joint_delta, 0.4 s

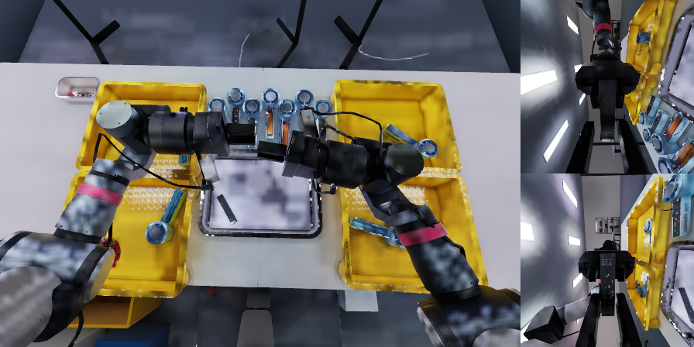R joints -19 -25 12 -95 -115 61 -95, 302 -7 232, 17 99 0, -1 0 -100, 19. L joints -33 22 -5 -77 111 79 -85, 335 14 233, 1 -100 0, -1 0 -100, 29. Camera 137 -11 622, 28 1 -96, 3 -100 0

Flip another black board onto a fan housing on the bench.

R501463498477530486531481 L516534522496510530535501
